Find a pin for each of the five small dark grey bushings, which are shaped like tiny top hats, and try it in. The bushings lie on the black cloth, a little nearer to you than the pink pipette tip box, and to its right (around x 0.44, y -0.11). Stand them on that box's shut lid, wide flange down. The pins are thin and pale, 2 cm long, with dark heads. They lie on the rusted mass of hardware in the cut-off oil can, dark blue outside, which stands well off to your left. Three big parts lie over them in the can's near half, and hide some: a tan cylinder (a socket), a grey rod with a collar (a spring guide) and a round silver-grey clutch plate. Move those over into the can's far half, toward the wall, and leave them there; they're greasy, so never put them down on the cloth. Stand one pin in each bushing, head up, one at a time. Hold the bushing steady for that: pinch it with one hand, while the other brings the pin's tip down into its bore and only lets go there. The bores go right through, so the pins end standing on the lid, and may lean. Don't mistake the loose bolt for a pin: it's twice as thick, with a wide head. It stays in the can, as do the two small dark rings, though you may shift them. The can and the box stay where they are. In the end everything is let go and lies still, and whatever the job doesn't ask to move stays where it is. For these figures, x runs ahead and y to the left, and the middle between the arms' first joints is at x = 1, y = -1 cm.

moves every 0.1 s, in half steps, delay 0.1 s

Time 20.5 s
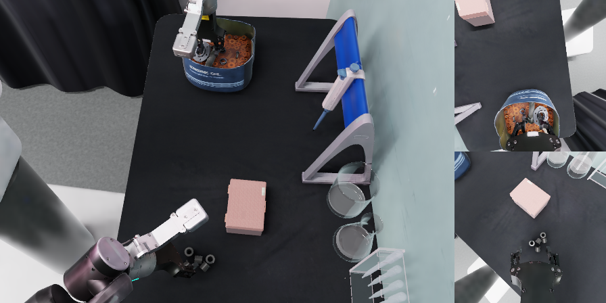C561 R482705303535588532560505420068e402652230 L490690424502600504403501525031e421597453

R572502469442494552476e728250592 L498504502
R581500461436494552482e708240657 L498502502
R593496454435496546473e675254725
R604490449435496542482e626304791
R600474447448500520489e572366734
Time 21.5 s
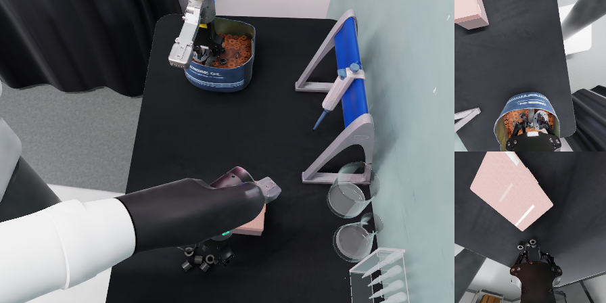C561 R496709302489599490565500424028e446603273 L489691422502600506404500527030e423597452

hold
hold
L500506502496500500500
L500512502494502502500
L502514502494502502500
L502512502
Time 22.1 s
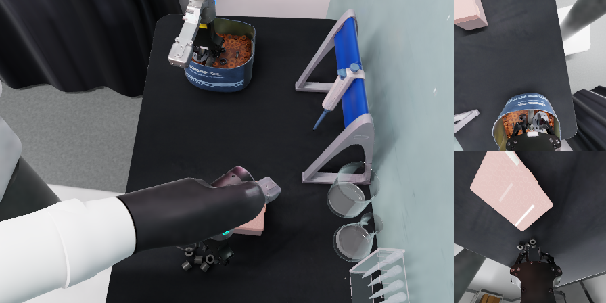C561 R496709302489599490565500424028e446603274 L489692423501600504404500528030e423597452

L502512500494500500500
L502512498494502502500
L502512500
L504512498
L504510498
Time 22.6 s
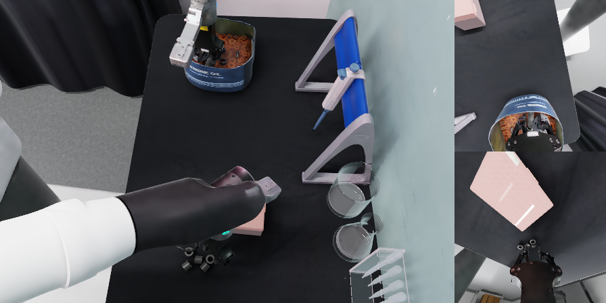C561 R496709302489599490566500424028e446603274 L489696423499600501404499529030e424598452

L502512498
L502512496
L502512496
L502512498
L502512498
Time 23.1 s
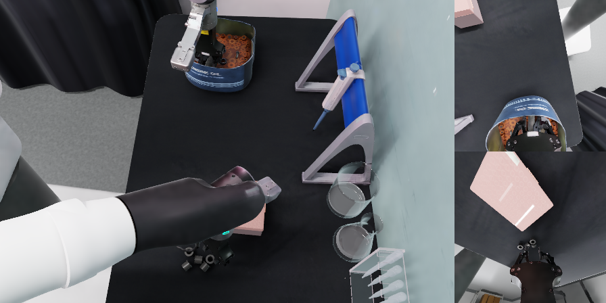C561 R496709302489599490566500424028e446603274 L489699423500600501404499529030e425599452

L500508496
L500510496
L502512496
L500500500
L500500500
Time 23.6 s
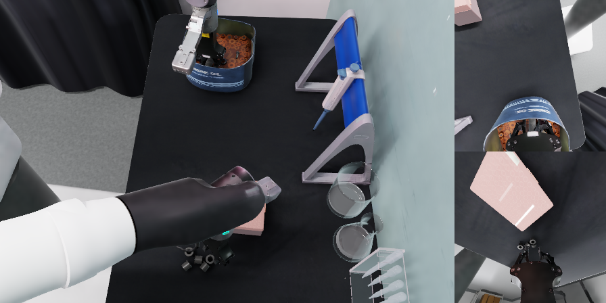C561 R496709302489599490566500424028e446603274 L490701424500600501404500528030e425600451

hold
hold
hold
hold
R494520498 L502498498500500498470
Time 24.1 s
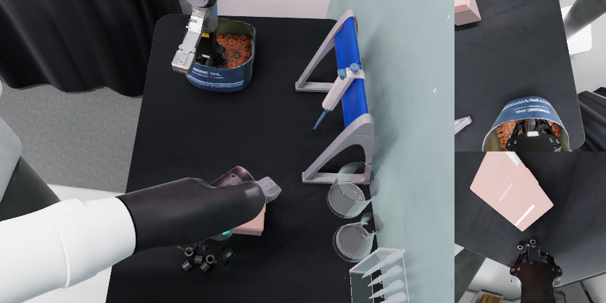C561 R496709302489599490566500424028e446604274 L489701424500600501404499529030e425600451

R490542495 L502498498500500498470
R490548495 L500498498500500500482
R494540494 L500498500500500500485
R498526496e499526490 L506488504500500500485
R496520498e499524490 L511478509500500500485
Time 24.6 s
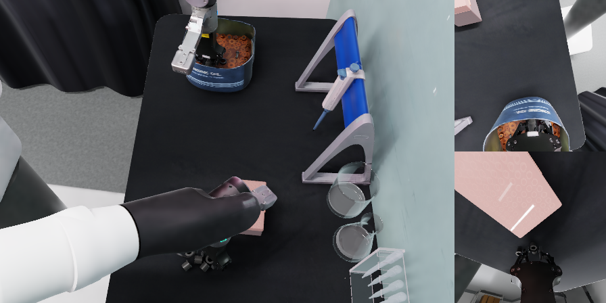C561 R495717301489599489566499425028e446609274 L490701423500600501404499529016e425600451

R498514500 L523462516
R500510498 L527452518
R502504500 L521466511
R500504500 L510486503
hold
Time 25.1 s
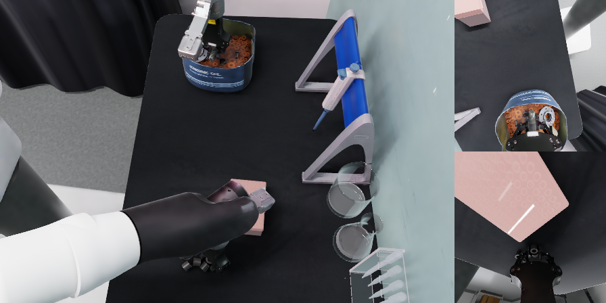C561 R494720300488599490566500424028e446612273 L494694427500600501404500529016e425598451

Le504488496
Le504488496
hold
hold
hold
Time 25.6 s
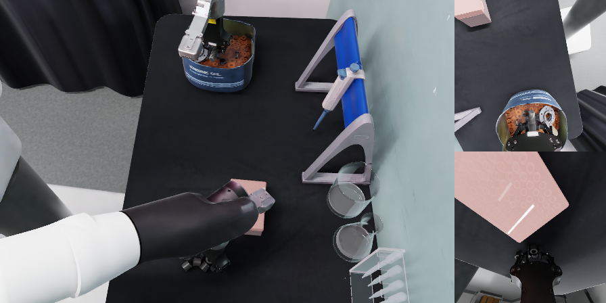C561 R494720300489599490566500425028e446612273 L494693426500600501404500529016e426597451

hold
hold
hold
hold
hold
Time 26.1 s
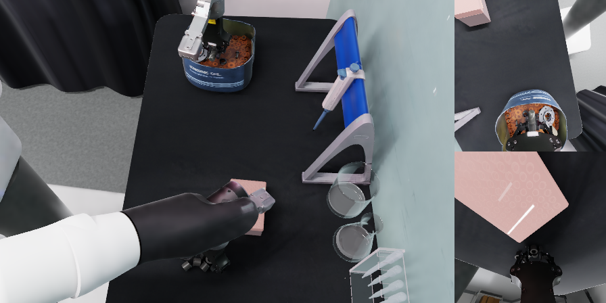C561 R494720300489599490566500424028e446612273 L494693427500600501404500529016e426597451

hold
R500500500500500500472 L505502514502524502490
R500500500500500500472 L508502527504548504490
R500500500500500500481 L509502539508556505490
R500500500500500500481 L507504539508556507490
R500488500500500500481 L509504537508556505490
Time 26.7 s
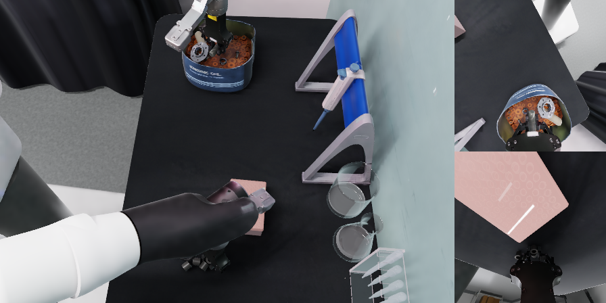C561 R494720300489599490566500424019e446611272 L495694431498600504419496559016e427596450

R500478500 L509504539508556505490
R504462500 L507504537508556505490
R504452500 L509504537508556503490
R504466498 L507504537508556503490e496516506
R504484498 L505504536508556503490e491520509
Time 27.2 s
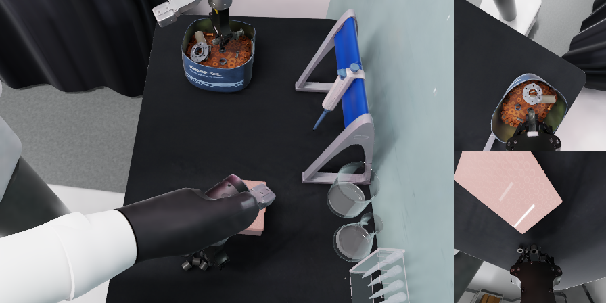C561 R494713301488599490566500424019e446608271 L498694440500599512461489591016e429596448

L508506533506554500490
L506506532506554500490
L504514528504546500490
L502522522502536500490
L499516512502518500490
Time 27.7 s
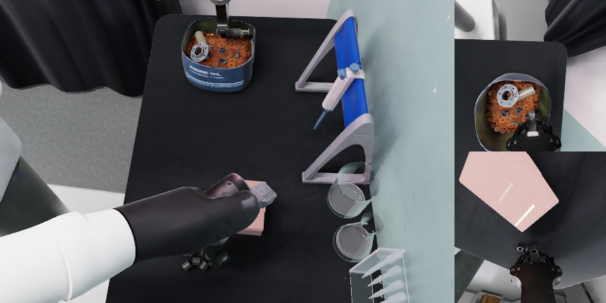C561 R494712301488599490565500424019e446606271 L501695448507598517507483598016e427600451

L496506506e500494500
Le502492498
hold
hold
hold
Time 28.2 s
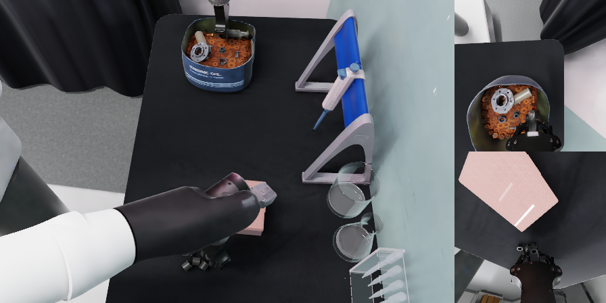C561 R494712301489599490565500424019e446606271 L500697449507598517512482598016e426600451

hold
L500506500
L500510500
L498514500
L498514502
L498514504e509492493
L500512504e509492493
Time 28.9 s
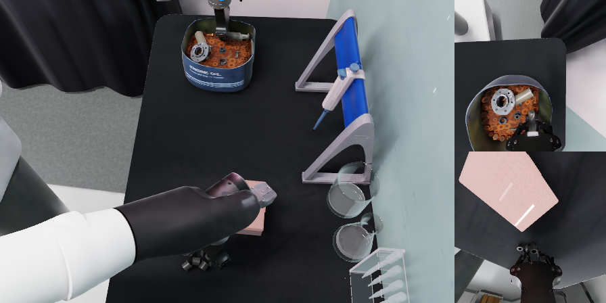C561 R494712301489599490566500424019e446606271 L501699448508598517512483598016e427601450

L502508506
L502510504
L498514504
L500500500
L500500500
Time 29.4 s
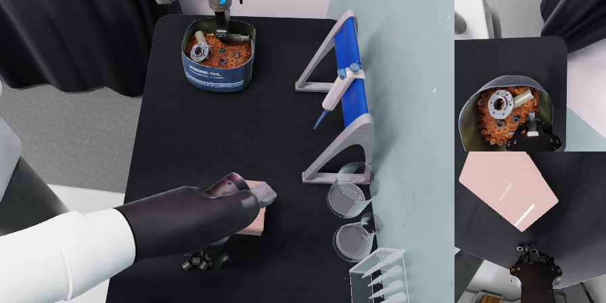C561 R494712301489599490566500424019e446606271 L501701449508598517512482598016e428600449

hold
hold
L500502502500500500514
L500502502500500500510
L498502500500500500508
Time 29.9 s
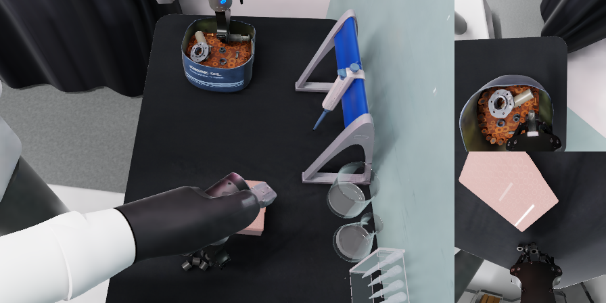C561 R494712301489599490566500424019e446606270 L501701448508598517512482598021e428600449

hold
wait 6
R501502488515490485490 L495462492500496500500
R502502478530478468490 L489424483
R494496468538474467490 L480432467496478494515
R490496469538474469490 L467464456493460491515
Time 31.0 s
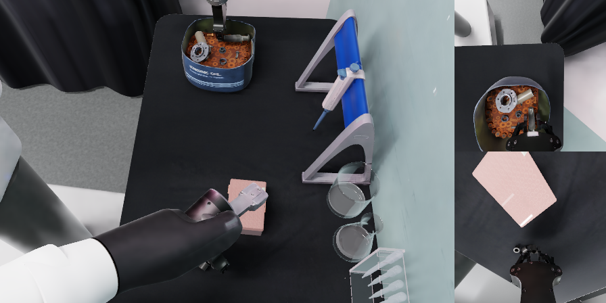C561 R495713299504600503573499432019e442603256 L498693446506598517507482598027e425598451

R488498469540474473490 L449490456494454496525
R488500469542474475490e430528385 L447494456494452494518
R490500467544474475490e427544397 L447494454494452494526
R488504469548476477490 L447494452494452494517
R488506465545476481490 L470494470496472496510e477514512
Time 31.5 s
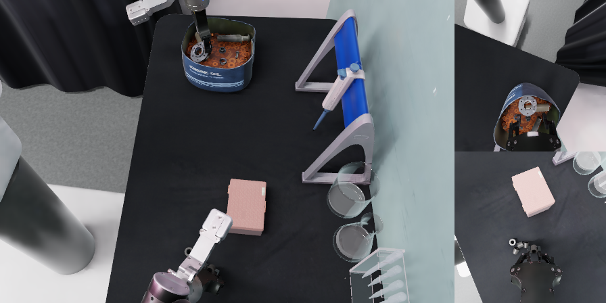C561 R495711293524587544589499454019e428605230 L486691435505599515463488592063e417597456

R491508461545476483490 L491496489498494498500e490512505
R493514463541478487490e475570482
R492520465539480489490e488578501
R496530476526488494490
R495546484512494499490
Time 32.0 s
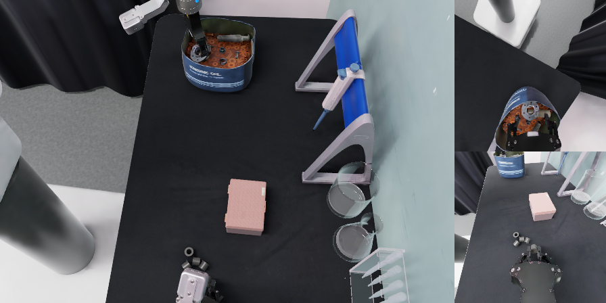C561 R494712287522560577596500473019e421619224 L483690433505599514456489589069e414598457

R496536500506496500490
R496530500
R498516500500500500504
R498508502
R498502500500500500514
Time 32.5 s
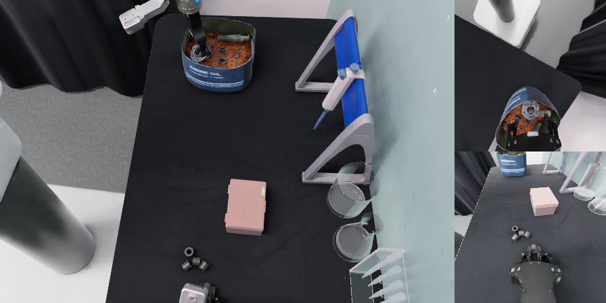C561 R493718286520557580597500475019e423626227 L483690433505599514457490589069e414598457

R498502500500500500509
R498502500500500500506
hold
hold
hold
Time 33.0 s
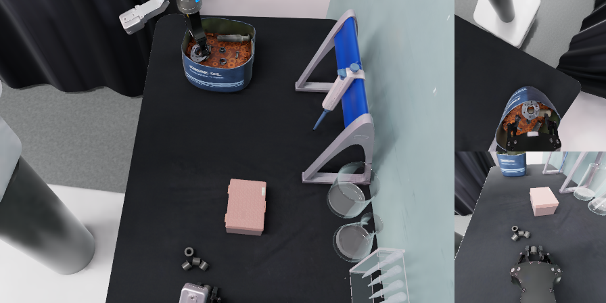C561 R493719286520557580597500475028e423626227 L483690433505599514457490589069e414598457

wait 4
L500506498498500500500
L502512498496500498500
L500512502
L500512504496498500500
L500514502494498500500
L500514504
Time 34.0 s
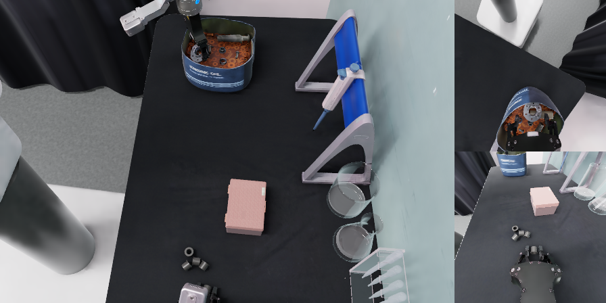C561 R493719286520557580597500475028e423626227 L484692432507599510457494590069e414599457

L498514506498500500500
L500516504
L498514504498498500500
L500514504
L502514504
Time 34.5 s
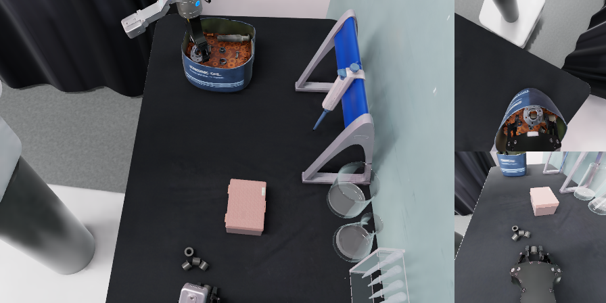C561 R493719286520557580597500475028e423626227 L484695432508599508457496590069e413600458

L500512504
L500512504e500510502
L500516504e500510500
L498514504
L500512504
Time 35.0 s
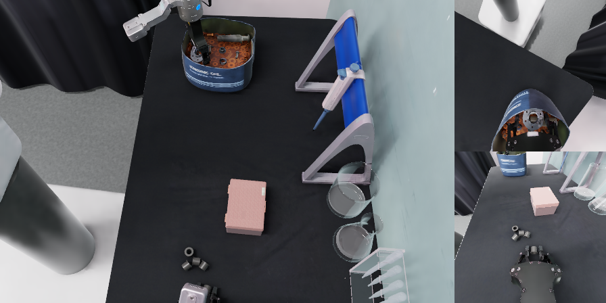C561 R493719286520557580597500475028e423626227 L484698433508599508456496590069e414601457

L504512504
L502514502
L500516502
L500510502
L500504504
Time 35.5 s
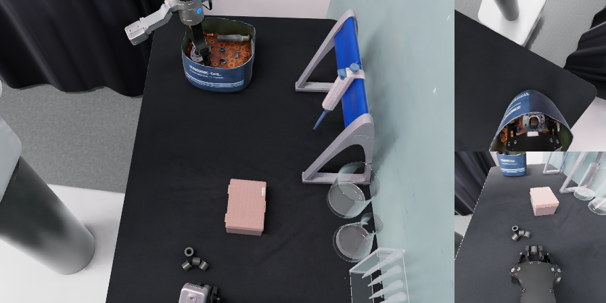C561 R493719286520557580597500475028e423626227 L484701433508599508456496590069e415602457

hold
hold
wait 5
R498466494494500502500 L498502500500500500460
R497434488488500503500 L498502500500500500460
R506430494470500504500 L498500498498500500460
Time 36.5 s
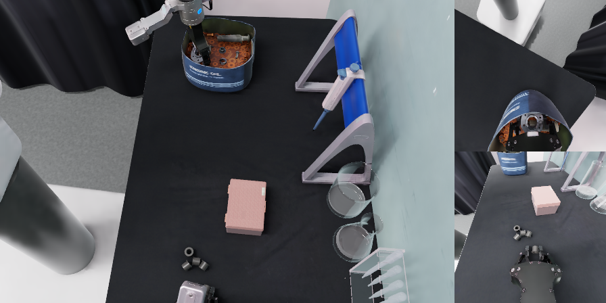C561 R492716285519560578597501475028e422622226 L485701433508599508456496590058e415602457

R508454505455500509500 L500500498498500500460
R507460519451496511500 L498490498500500500460
R507466517447496510500 L498480496500502500460
R507472521445496510500e539452541 L501462492
R507476521445496512500e546464555 L505450490
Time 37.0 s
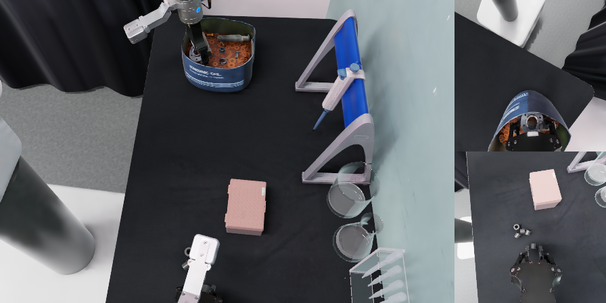C561 R493707284512588546597501474028e426605228 L483700433506599508456495590057e414601457

R506484524449498513500 L507464492
R506490522447498512500 L506484496
R505504518445498512500 L504494498
R507514519445496512500 L504494498
R505522516445496514495 L504494498
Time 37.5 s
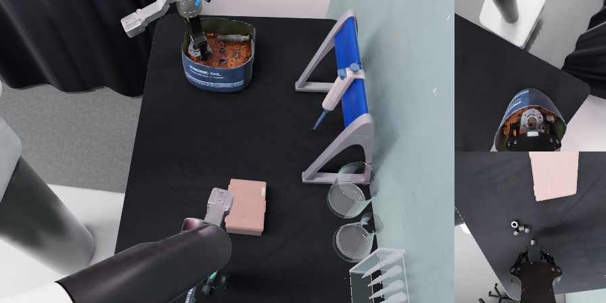C561 R493706288500600499597500474028e439599248 L484695432507599508457496590057e413601458

R505528516445498514495 L504494498
R503520512467498508500e520540590 L502496498
R503508508488498501500e504526524
hold
hold
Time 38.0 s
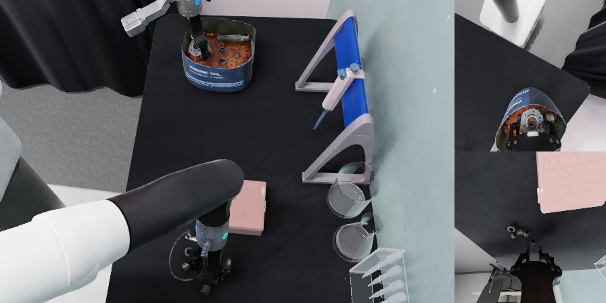C561 R494710290493595470597499476024e446604271 L484694432508599508457496590057e413601458

hold
hold
R498506498500502500500
R498512496500504500500
R498512496
R498510494500506500500
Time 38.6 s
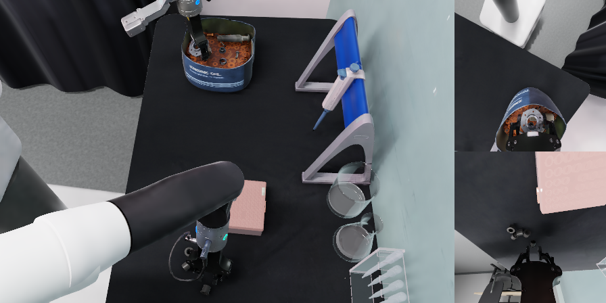C561 R494712289492595470597500474024e446605270 L484694432508599508457496590057e413601458

R498512494502506500500e499522486
R500512494e499522486
R496514498502504502500
R498512496500506500500
R498510496
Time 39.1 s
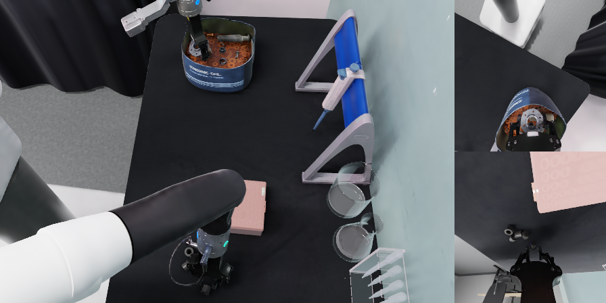C561 R494714288491595471595500470023e446609269 L484694432508599508457496590057e413601458

R498512498
R498514496500504500500
R498512496
R498512496
R500512496
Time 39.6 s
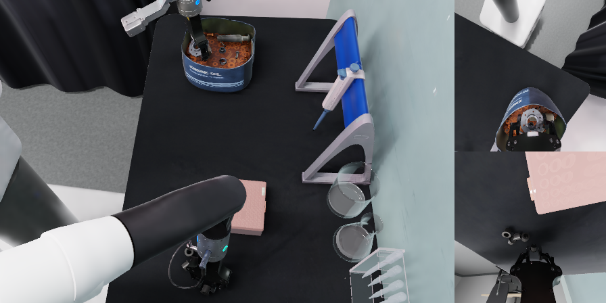C561 R493717287490595471595500468023e446611268 L484694432508599508457496590057e413601458

R500510498
R500508498
R500508500
R500508500
R500508500e498514494
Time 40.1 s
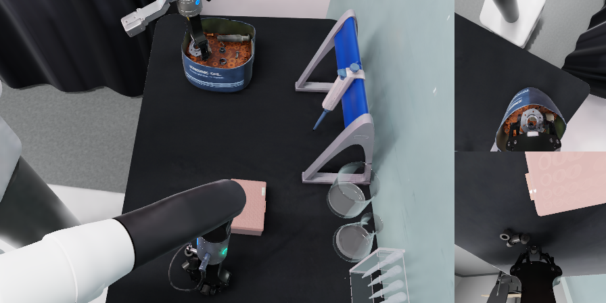C561 R493719286490595471595500467023e445613268 L484694432508599508457496590057e413601458

R500506500e498514494
R496508500
R500506498
R500506498
R500506500
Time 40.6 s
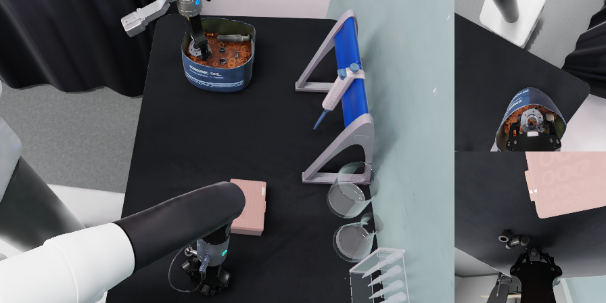C561 R493721286490595471595500467023e445615268 L484694432508599508457496590057e413601458

R500506500
R500500500
hold
R500498500
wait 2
L510502499496476504490
R500496500 L520502495493452510490
R500496498 L528502498493444512490
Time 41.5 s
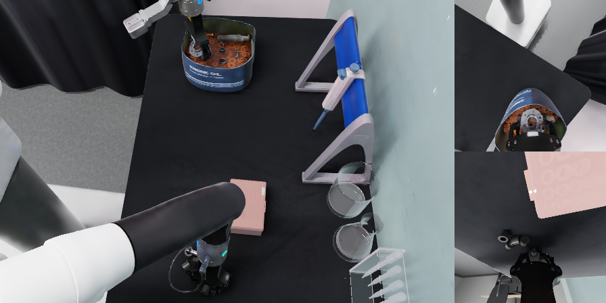C561 R493721286490595471595500468023e445615267 L485694431505600506446498584057e414600457

R500498496 L528502498491444509490
R500502496500502500477 L528504500489444507490
R500504498500502500477 L528504500489444507490
R500504500500500500485 L528504500489444507490
R498502502500500500485 L528504498487444507490e525494484
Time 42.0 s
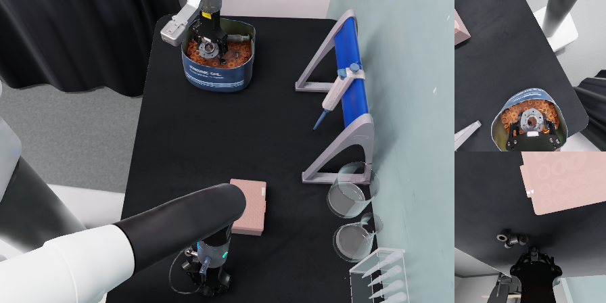C561 R493720285490595471594500467016e445615267 L491694430496600495412499547057e423600453

R498492502500500500485 L526506498488442505490e519494487
R498482502 L528504504490442501490
R500464500 L528504500488444499490
R502452500 L526506500486444499490
R502468500 L526506500486444499490
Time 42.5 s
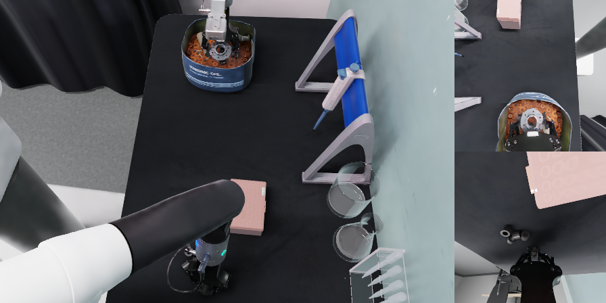C561 R493716285490595471594500467016e445612266 L498694428500598480400499498057e426600451

R502488500 L526504502488444497490
L526504500488444495490
L524506498488444495490
L518516497490454495490
L514524499492462495490
